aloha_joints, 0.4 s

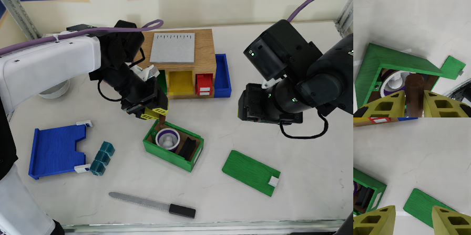R joints 40 76 67 -59 10 43, 249 -135 178, 39 12 -91, -5 -99 -15, 33. L joints -24 105 80 -56 31 -27, 300 75 111, -9 -52 -85, 5 -86 51, 15. Camera -41 14 619, 54 4 -84, -1 -100 -5
[-0.414, 1.826, 1.390, -0.982, 0.542, -0.468, 0.17, 0.699, 1.326, 1.177, -1.028, 0.166, 0.751, 0.36]

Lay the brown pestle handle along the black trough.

[-0.607, 1.870, 1.506, -1.115, 0.281, -0.425, 0.00, 0.472, 1.108, 1.110, -1.075, 0.016, 0.527, 0.35]
